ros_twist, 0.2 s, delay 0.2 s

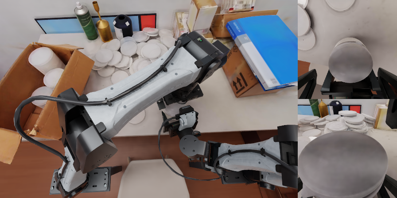R 231 -47 61, 93 26 -26, 27 -96 0, 88. L 246 -35 140, 7 3 -100, 26 -96 -1, 97. Camera 57 64 590, 40 -2 -92, -5 -100 1

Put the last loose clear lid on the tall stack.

right_twist: {linear: {x: 0.000, y: 0.000, z: 0.000}, angular: {x: 0.00, y: 0.00, z: 0.00}}
right_gripper: {position: 0.076}
left_twist: {linear: {x: 0.033, y: 0.135, z: -0.029}, angular: {x: 0.14, y: 0.10, z: 0.00}}
left_gripper: {position: 0.098}
